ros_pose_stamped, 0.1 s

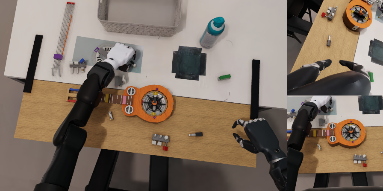R 395 -332 173, 6 53 -85, 91 31 26, 16, tips -16 98 166, -15 140 177, -33 104 137, -39 104 115, -53 104 115. L 635 61 40, -13 -49 -87, 92 -39 8, 23, tips 42 109 147, 41 160 145, 50 116 106, 63 116 91, 86 113 82. Camera 297 -33 1038, 20 3 -98, 14 -99 0
right_pose: {position: {x: 0.3953, y: -0.3315, z: 0.1730}, orientation: {x: -0.532, y: -0.800, z: -0.245, w: 0.127}}
right_gripper: {position: 0.0165}
right_thumb: {thumb_x: -0.0159, thumb_y: 0.0976, thumb_z: 0.1664}
right_index: {index_x: -0.0155, index_y: 0.1401, index_z: 0.1766}
right_middle: {middle_x: -0.0334, middle_y: 0.1042, middle_z: 0.1366}
right_ring: {ring_x: -0.0389, ring_y: 0.1044, ring_z: 0.1154}
right_little: {little_x: -0.0534, little_y: 0.1041, little_z: 0.1148}
left_pose: {position: {x: 0.6351, y: 0.0613, z: 0.0403}, orientation: {x: 0.811, y: 0.525, z: -0.191, w: 0.176}}
left_gripper: {position: 0.0227}
left_thumb: {thumb_x: 0.0416, thumb_y: 0.1092, thumb_z: 0.1472}
left_index: {index_x: 0.0411, index_y: 0.1600, index_z: 0.1451}
left_middle: {middle_x: 0.0500, middle_y: 0.1165, middle_z: 0.1064}
left_ring: {ring_x: 0.0626, ring_y: 0.1158, ring_z: 0.0911}
left_little: {little_x: 0.0856, little_y: 0.1133, little_z: 0.0821}

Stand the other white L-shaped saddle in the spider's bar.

right_pose: {position: {x: 0.3951, y: -0.3323, z: 0.1727}, orientation: {x: -0.533, y: -0.800, z: -0.245, w: 0.127}}
right_gripper: {position: 0.0214}
right_thumb: {thumb_x: -0.0159, thumb_y: 0.0982, thumb_z: 0.1661}
right_index: {index_x: -0.0154, index_y: 0.1399, index_z: 0.1766}
left_pose: {position: {x: 0.6344, y: 0.0588, z: 0.0360}, orientation: {x: 0.813, y: 0.523, z: -0.192, w: 0.170}}
left_gripper: {position: 0.0270}
left_thumb: {thumb_x: 0.0416, thumb_y: 0.1097, thumb_z: 0.1470}
left_index: {index_x: 0.0410, index_y: 0.1592, index_z: 0.1449}
left_little: {little_x: 0.0855, little_y: 0.1133, little_z: 0.0820}
